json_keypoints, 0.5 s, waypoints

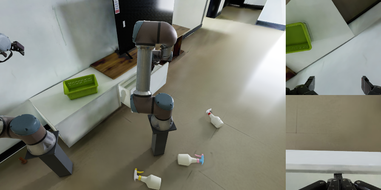R 583 -449 411, 0 0 -100, -62 78 0, 1. L 373 447 846, 49 1 -87, -1 100 1, 88. Camera -603 -117 1314, 70 -16 -69, -22 -98 0
{"right": {"points": [582.8, -449.5, 531.0, 589.2, -457.5, 411.0, 576.3, -441.3, 411.0]}, "left": {"points": [314.6, 445.7, 950.3, 372.8, 500.6, 846.0, 373.7, 393.1, 845.3]}}

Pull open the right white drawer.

{"right": {"points": [552.2, -473.2, 531.0, 558.2, -481.2, 411.0, 545.5, -465.3, 411.0]}}
